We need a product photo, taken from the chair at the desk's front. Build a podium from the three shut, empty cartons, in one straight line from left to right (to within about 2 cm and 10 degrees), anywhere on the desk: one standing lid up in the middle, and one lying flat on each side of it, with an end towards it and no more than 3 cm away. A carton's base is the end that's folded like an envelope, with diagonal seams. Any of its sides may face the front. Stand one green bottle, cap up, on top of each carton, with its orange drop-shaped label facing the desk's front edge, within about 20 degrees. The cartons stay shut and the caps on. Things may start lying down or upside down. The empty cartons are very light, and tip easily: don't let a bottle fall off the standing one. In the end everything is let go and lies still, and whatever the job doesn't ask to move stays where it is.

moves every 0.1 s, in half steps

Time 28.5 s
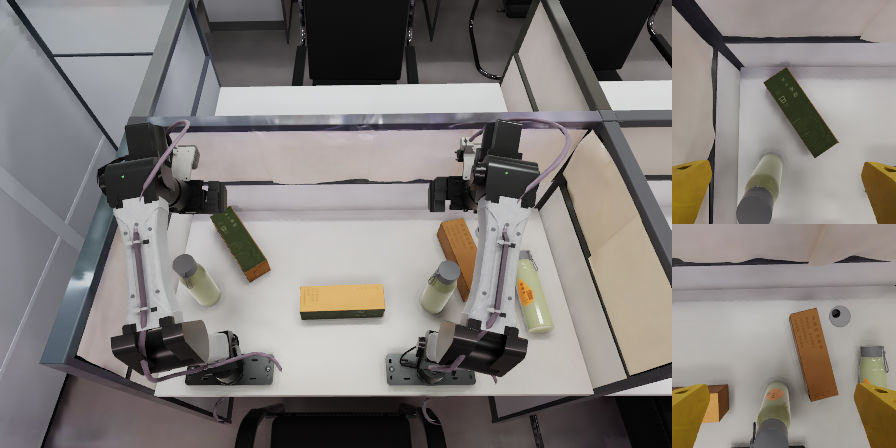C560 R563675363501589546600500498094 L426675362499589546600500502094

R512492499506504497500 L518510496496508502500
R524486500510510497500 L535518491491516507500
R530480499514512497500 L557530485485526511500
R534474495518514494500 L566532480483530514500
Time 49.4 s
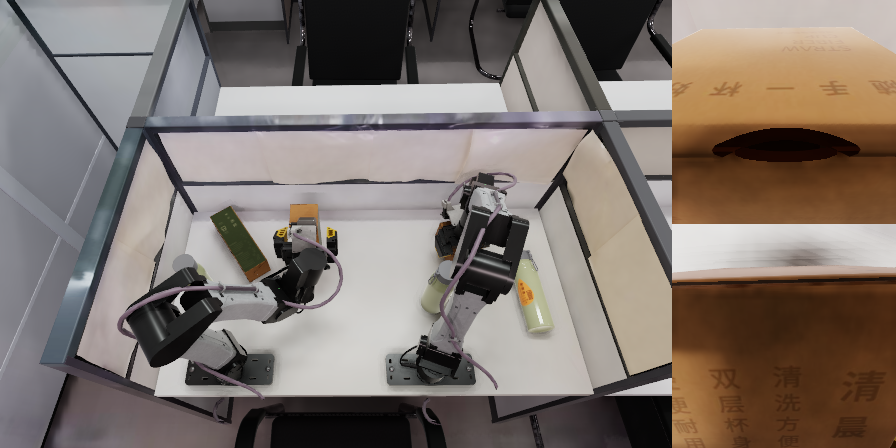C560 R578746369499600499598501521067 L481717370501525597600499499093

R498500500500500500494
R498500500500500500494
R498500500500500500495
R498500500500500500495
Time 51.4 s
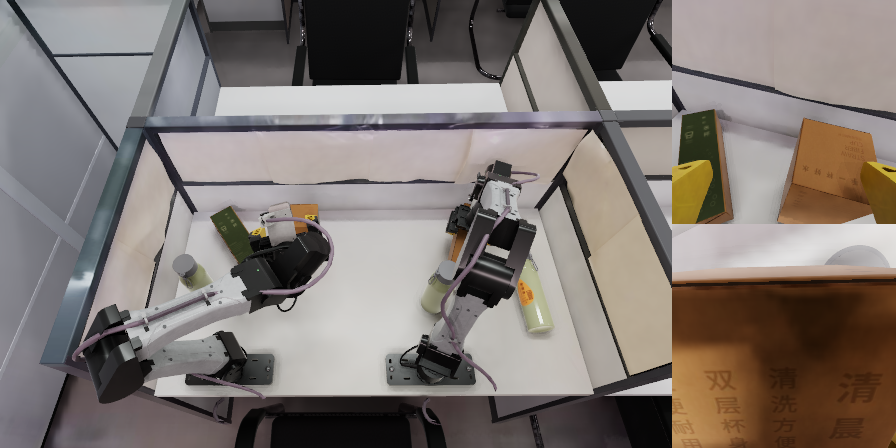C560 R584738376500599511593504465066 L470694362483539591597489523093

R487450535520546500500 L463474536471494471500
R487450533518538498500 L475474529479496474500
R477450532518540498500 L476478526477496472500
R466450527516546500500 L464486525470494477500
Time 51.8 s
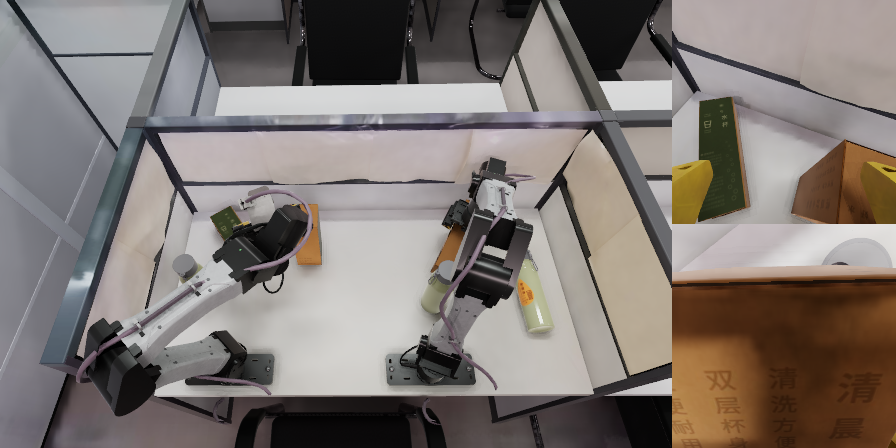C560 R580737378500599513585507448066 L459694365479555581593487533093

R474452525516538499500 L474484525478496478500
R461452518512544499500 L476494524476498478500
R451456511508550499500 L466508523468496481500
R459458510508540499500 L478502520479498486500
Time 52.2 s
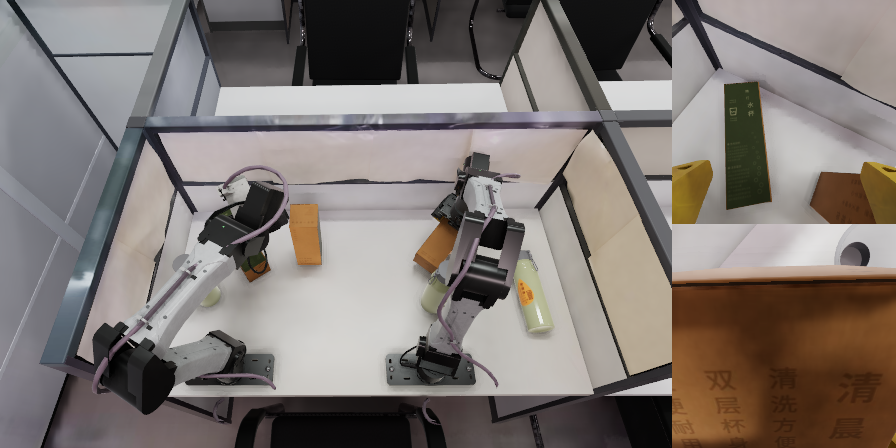C560 R573735381502599515574508434066 L449697368476570568589488544093

R450460501506542501500 L484510524478500484500
R441460493504546502500 L476520522472500485500
R451462495504538500500 L480512522479500488500
R445466491504542500500 L486522523477500486500
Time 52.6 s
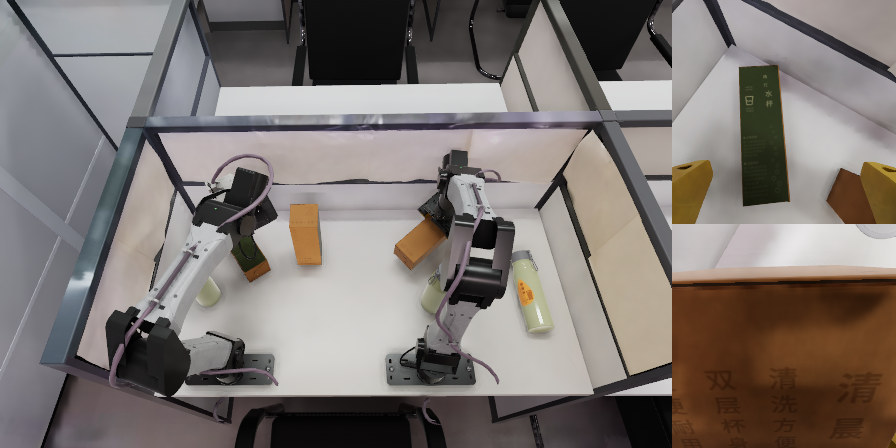C560 R564733380503599512562508422066 L443703369476581554586493550093

R438472484500546500500 L482528526472500485500
R448472485500538500500 L484522526479498488500
R444476483500542502500 L486530525479500486500
R438480482500546502500 L483532528476498484500
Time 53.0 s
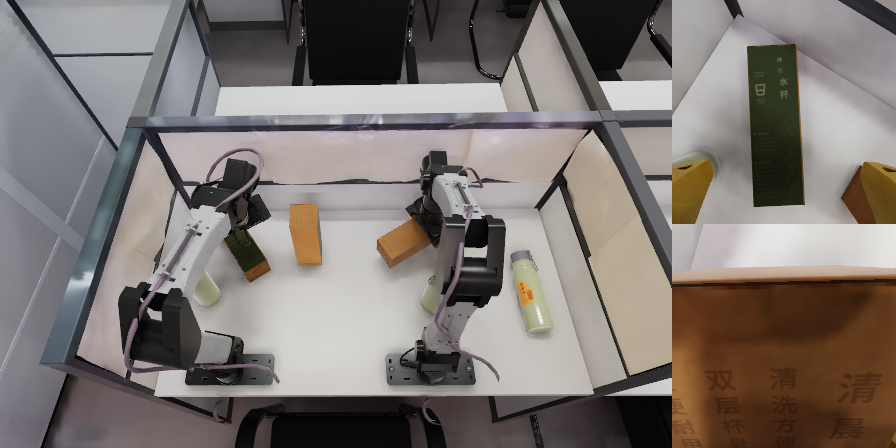C560 R555734377503600507548505412066 L437711371478590538584498554093

R448480485500538500500 L485522528483498488500
R442482481500540502500 L488528527483498488500
R436486480498546502500 L489530529485498485500
R446486483498538502500 L491522529489498487500
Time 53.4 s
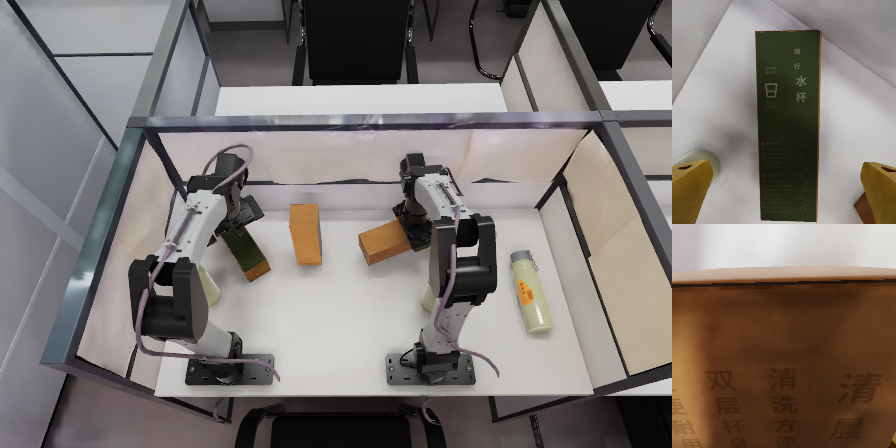C560 R545734374503600504532502405066 L433719372481595524582502558093

R438488482498542502500 L494530527493500489500
R430492482498544504500 L499532530497500490500
R443490487498536504500 L499522528501500494500
R443498487497536506500 L500526522
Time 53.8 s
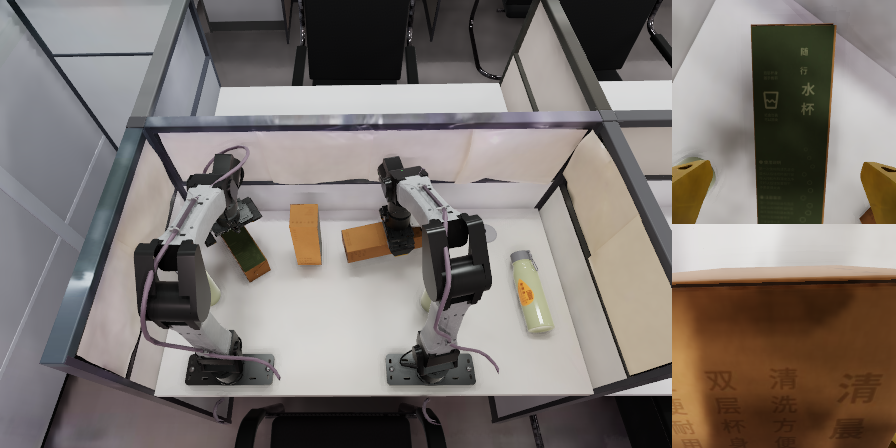C560 R535734372502600502517501401066 L431725375483597520581502558093

R445504489497536506500 L502524520
R451504491497530506500 L501526512
R461512496499524506500 L502522504
R474520498500518504500 L504512504
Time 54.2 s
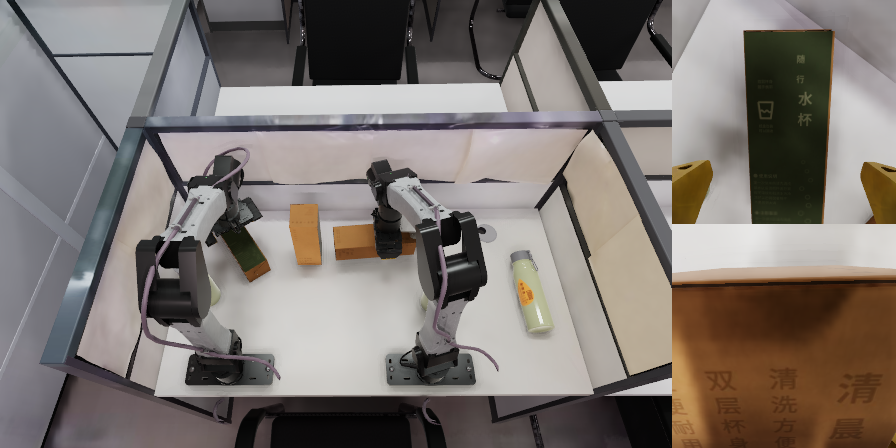C560 R529736370500600500504500400066 L431727376484596521581501558093

R480526496500512502500 L505508506
R481526492498508502500 L505508506
R485516493498506502500 L505508506
R487512495 L505506506
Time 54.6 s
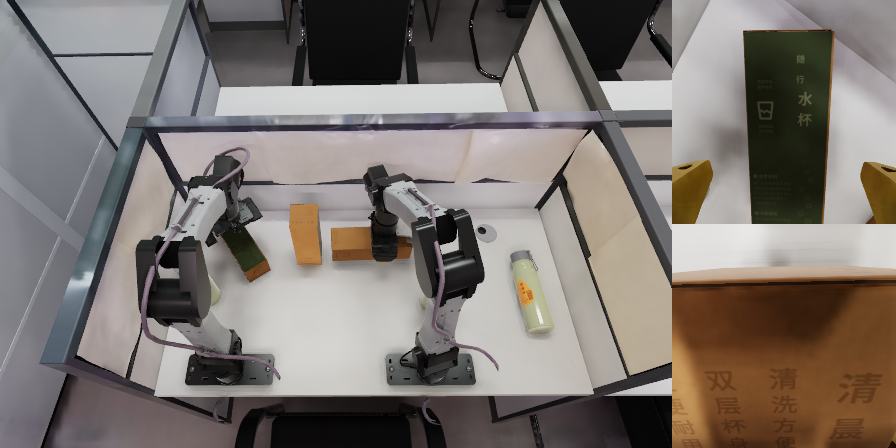C560 R528740370500600500501500400066 L431727376484596521582501558093

R487514495 L505506506
R487516495 L505506506
R487518495 L505506506
R487514495 L502506504
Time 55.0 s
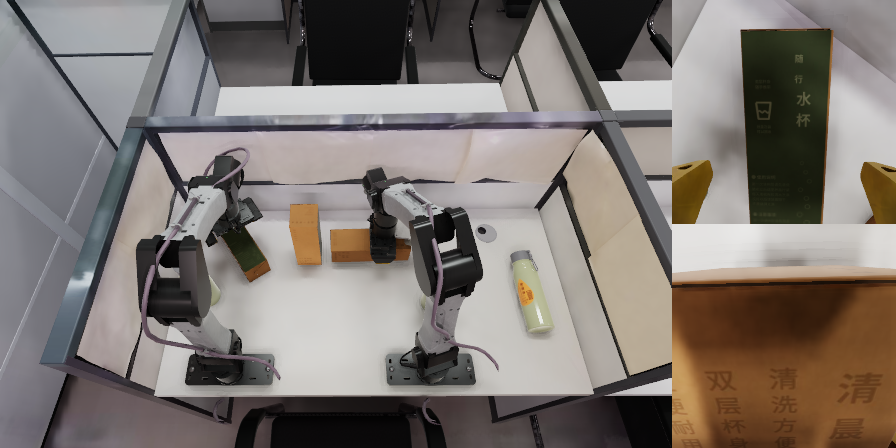C560 R527743370499600500500500400066 L431728376484597521582501558093

R489508495 L503504506
R489502495 L502504504
R492500497 L502504504
R492500497 L502504504
R492500497 L502504504
R490500497 L502504504
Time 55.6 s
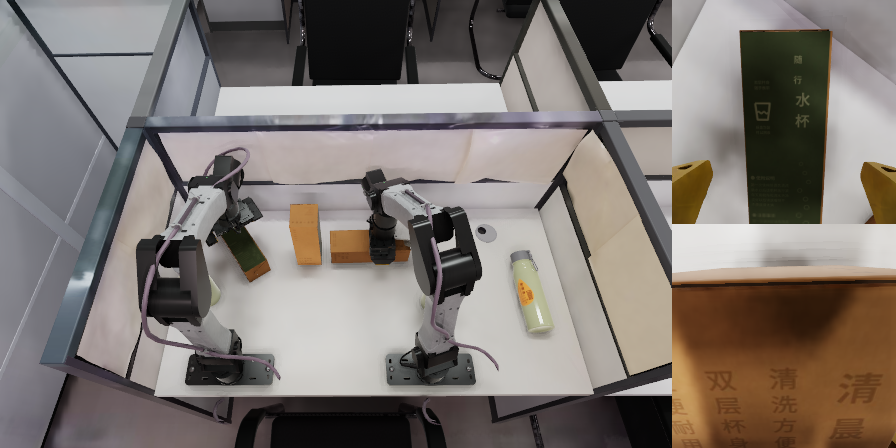C560 R527743370499600500500500400066 L431728376484597521582501558093

R492498497 L502504504
R490498497 L502502502
R490498497
R492498497
R492498497
R492498497
R492500497
R492498497
R492498499
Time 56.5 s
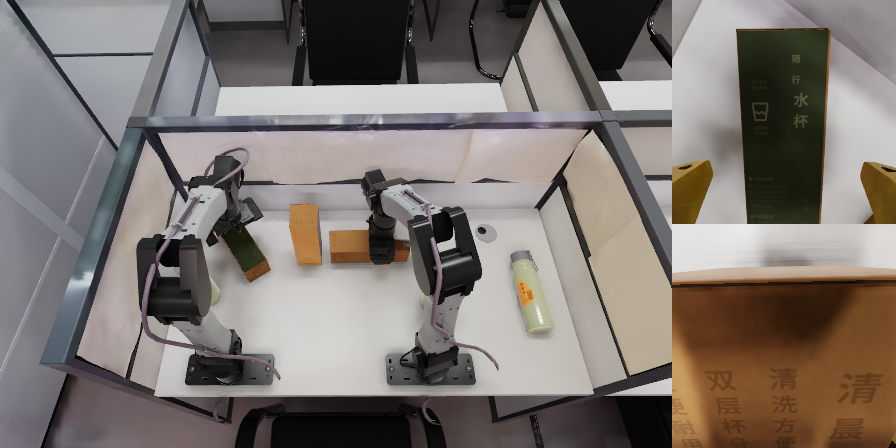C560 R527743370499600499500499400066 L432728376485597521582500558093

R494500499
R494498499
R494498499
R494498499
R494498499
R494498499
R496498498
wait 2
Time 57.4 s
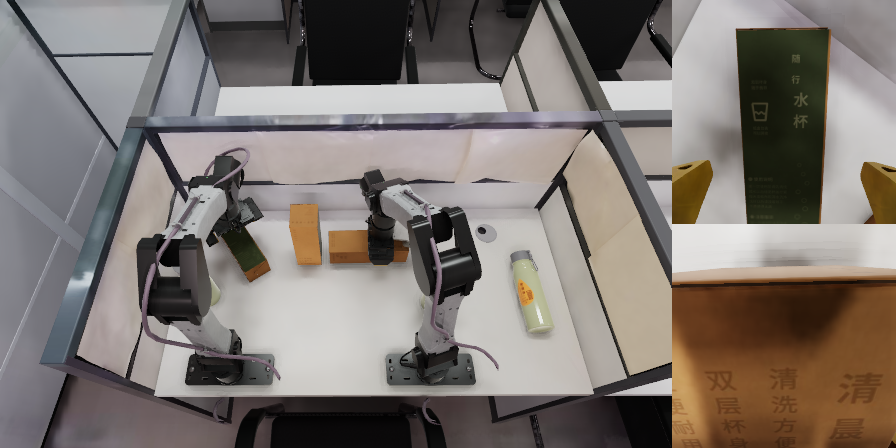C560 R526743370499600499499499400066 L432728376485597521582500558093

hold
R494502499 L495522507
R490506499 L489544513
R492510499 L487560507
R498512500 L488560497492502499500
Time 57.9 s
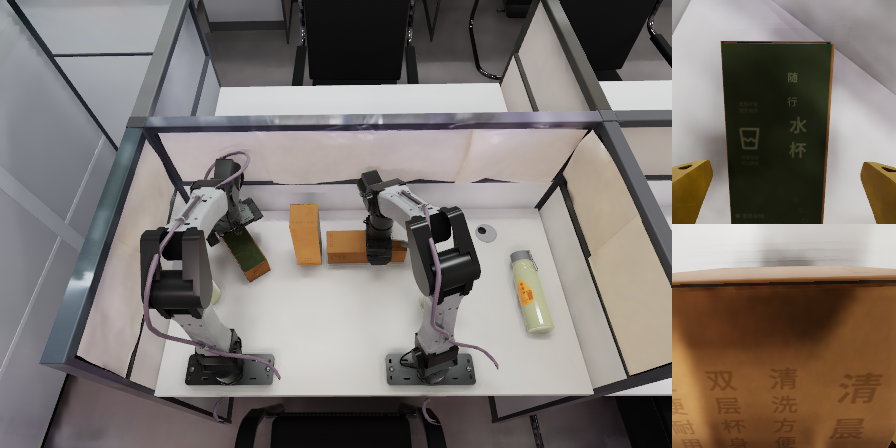C560 R525744370499600500500500400066 L430734380485596522581499559093

R502514498 L492548497494502499500
R502512498 L496530496
R502508500 L498526496
R502508500 L496524498
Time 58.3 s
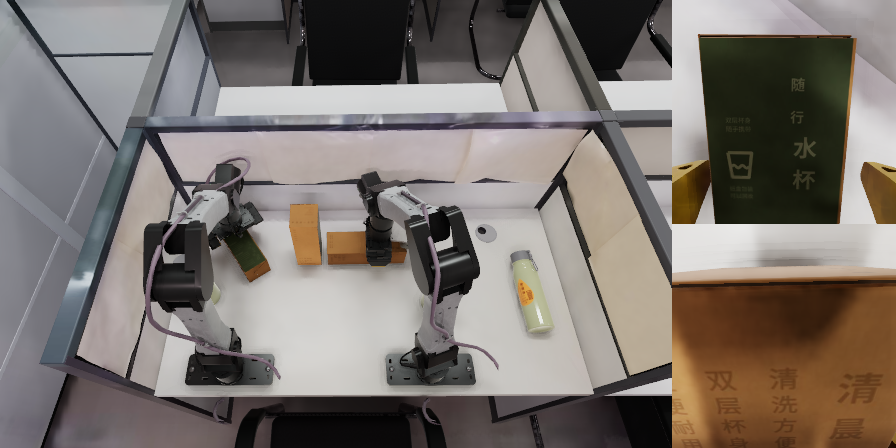C560 R525745369499600500500500400066 L429739380486597522581499559093

R502508500 L496526496
R502508500 L495524494
R502506498 L497520494
R502506498500500502500 L496520496
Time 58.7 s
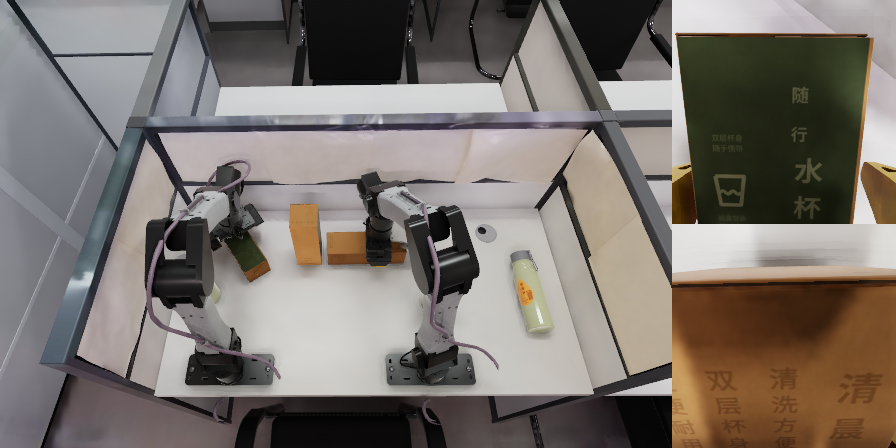C560 R525745369499600500500500400066 L429742381486597522581499559093

R502508498 L495520494
R502506500 L495518494
L497514492
L497508492
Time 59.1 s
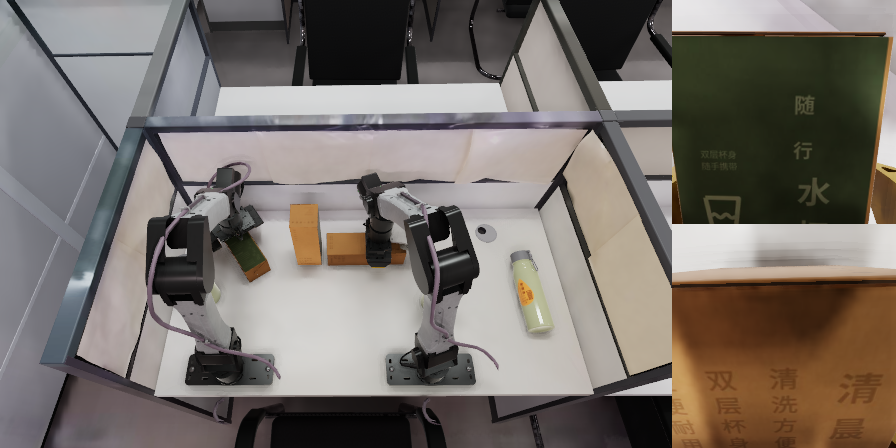C560 R525746369498600500500500400066 L429744381486597521581499559093

L499506492
L499506494
L499504494
L499504494
L499504494
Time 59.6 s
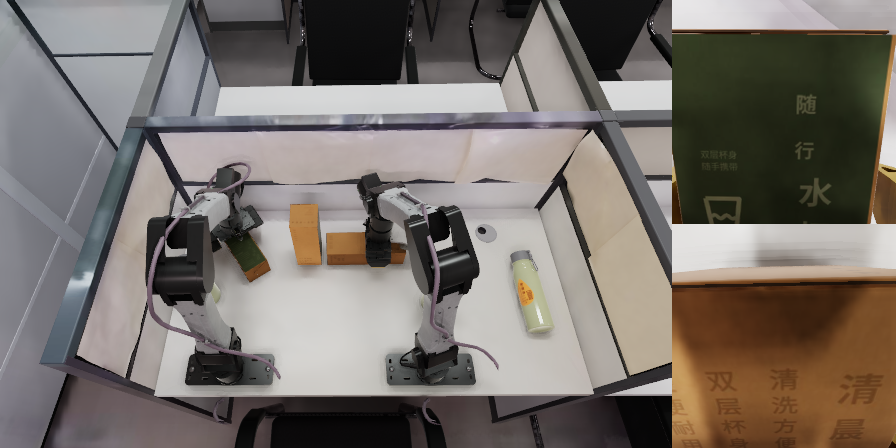C560 R525746369498600500500500400066 L429744381486597521581499558093

L499504494
L499504494
L499504494
L499504494
L500504496
hold
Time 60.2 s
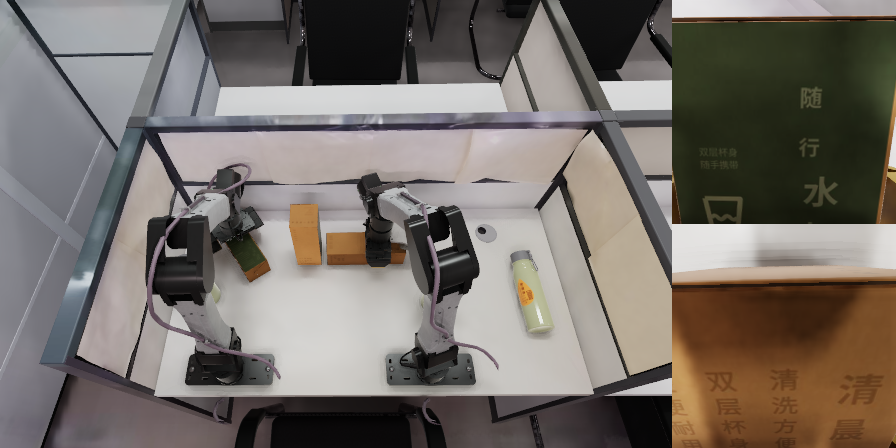C560 R525746369498600500500500400066 L429745380486597521582500558093

hold
hold
R500500498500500498529 L498500500500500500495
R500500498500500498529 L498500500500500500495
R502498500500500500515 L500500500500500500494
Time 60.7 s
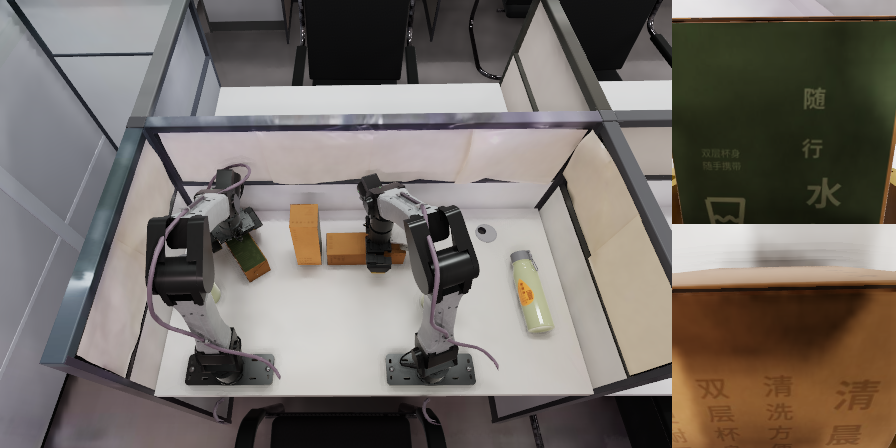C560 R525746369498600499500499400093 L428745380486597520582500558088

R502498502 L500500500500500500494
L500500500500500500494
R500496504 L500500500500500500494
R500496504 L500500500500500500494
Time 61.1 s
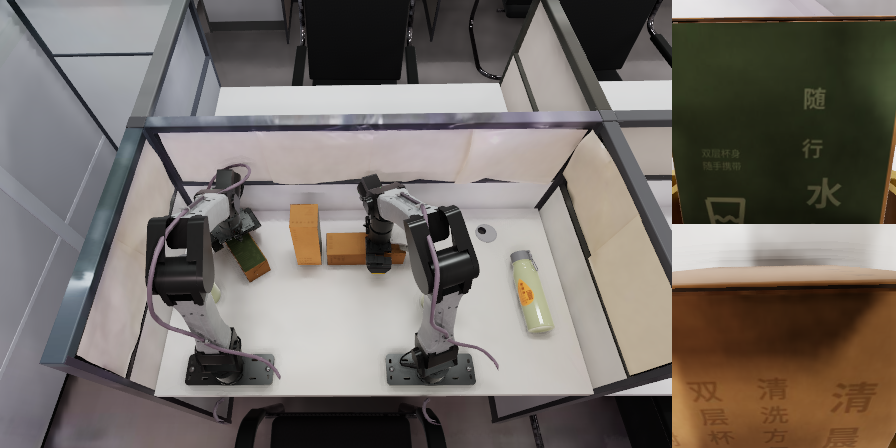C560 R524747369498600499500499400093 L428745380486597520582500558079

R500496504 L500500500500500500494
R500496504 L500500500500500500494
R500496504 L500500500500500500494
R500496504 L500500500500500500494
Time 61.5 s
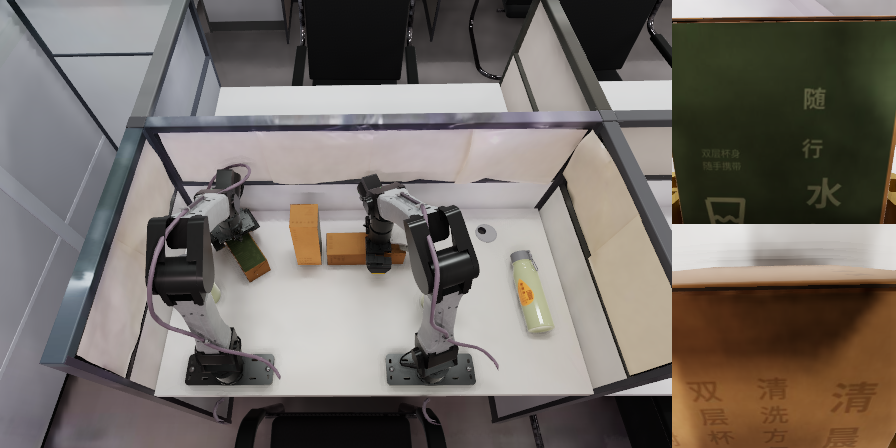C560 R524747369498600499500499400093 L428745380486597520582500558070

R500496504 L500500500500500500494
R500496504 L500500500500500500494
R500496504 L500500500500500500494
R500496504 L500500500500500500494
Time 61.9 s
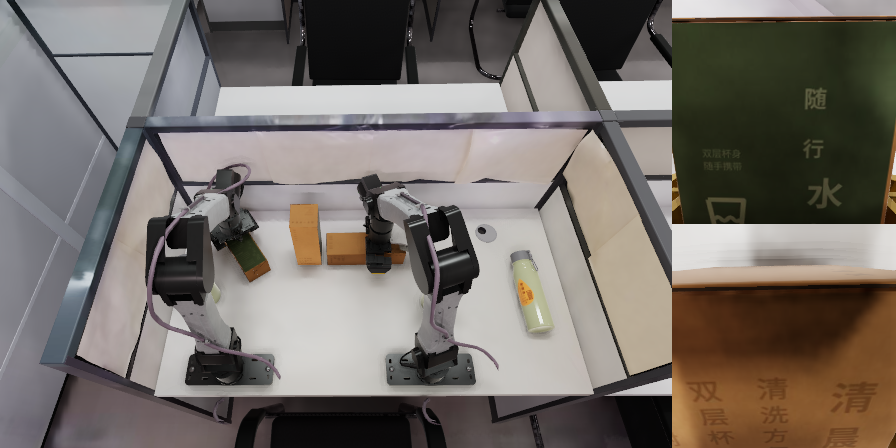C560 R524747369498600499500499400093 L428745380486597520582500558066

R500496504 L500500500500500500495
R500496504 L500500500500500500495
R500476504 L500478500500500500507
R500456504 L500456500
